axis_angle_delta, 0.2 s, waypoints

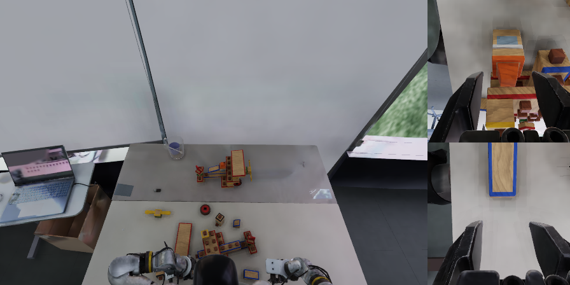R 114 -220 52, 5 49 -87, 99 -11 -1, 40. L 140 83 70, 7 -38 -92, 98 18 0, 43. Camera -67 -1 1086, 65 -1 -76, -3 -100 -2

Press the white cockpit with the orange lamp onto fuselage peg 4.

right position: 0.0 0.0 0.0; rotation: 0.83 0.02 -0.55 0.5; gripper: 3.9
left position: -0.1 -0.4 -2.1; rotation: 0.62 0.46 0.64 0.3; gripper: 4.2
